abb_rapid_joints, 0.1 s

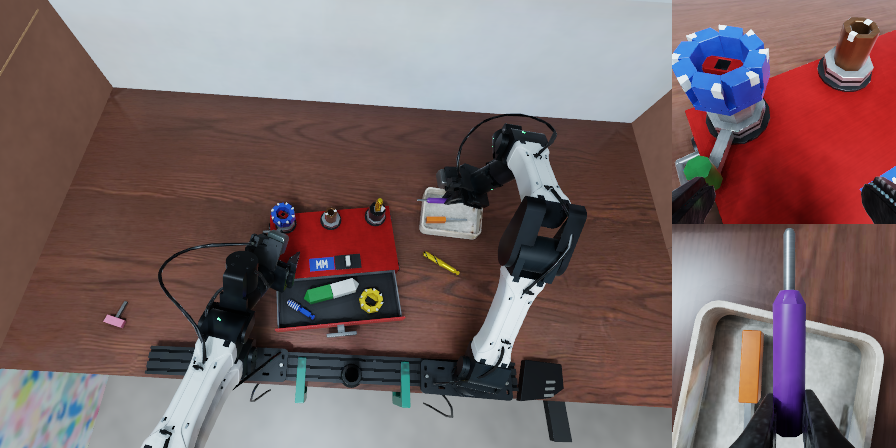R joints -7 133 110 -76 -31 -107, 425 -219 79, -6 51 -86, 99 11 -1, 13. L joints -11 36 10 -8 11 3, 247 181 117, 79 -31 -53, -34 -94 5, 63. Camera -15 52 931, 38 1 -92, 7 -100 1
T_ROB_R: MoveAbsJ [-7.2,133.2,110.4,-76.0,-30.7,-107.0], vmax, fine, tool0;
T_ROB_R: g_MoveTo 12.9;
T_ROB_L: MoveAbsJ [-10.7,35.7,10.5,-7.6,11.1,3.4], vmax, fine, tool0;
T_ROB_L: g_MoveTo 63.2;

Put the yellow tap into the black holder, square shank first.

T_ROB_R: MoveAbsJ [-10.2,134.3,111.4,-74.9,-22.6,-107.6], vmax, fine, tool0;
T_ROB_R: g_MoveTo 0.0;
T_ROB_L: MoveAbsJ [1.3,30.2,13.9,-14.6,21.6,11.1], vmax, fine, tool0;
T_ROB_L: g_MoveTo 64.5;
